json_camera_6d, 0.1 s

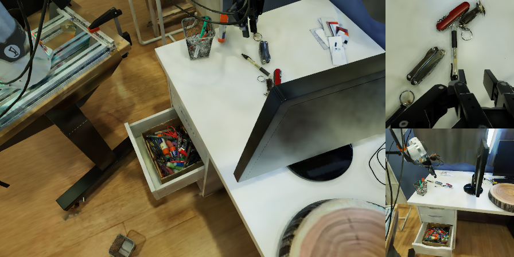R 173 -297 752, 27 71 65, -77 57 -29, 29. Camera 662, 0 -46 -89
{"arm": {"position": [0.173, -0.297, 0.752], "rotation": [0.578, 0.420, -0.700, -0.769, 0.568, -0.295], "gripper": 0.029}}

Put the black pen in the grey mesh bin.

{"arm": {"position": [0.192, -0.286, 0.791], "rotation": [0.613, 0.478, -0.629, -0.758, 0.579, -0.299], "gripper": 0.029}}
